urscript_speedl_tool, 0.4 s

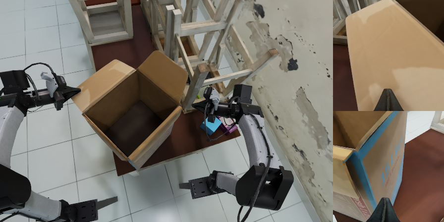R 169 661 309, -86 40 30, 35 5 93, 0. L -307 637 348, 76 41 50, 53 5 -85, 0. Camera 1065, 7 92 39, 100 -7 0

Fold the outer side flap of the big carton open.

speedl(in_tool([-0.092, -0.007, 0.039, 0.06, -0.01, 0.01]), a=5) # right
rq_move(255) # right
speedl(in_tool([-0.068, 0.039, 0.044, -0.22, 0.06, 0.05]), a=5) # left
rq_move(255) # left
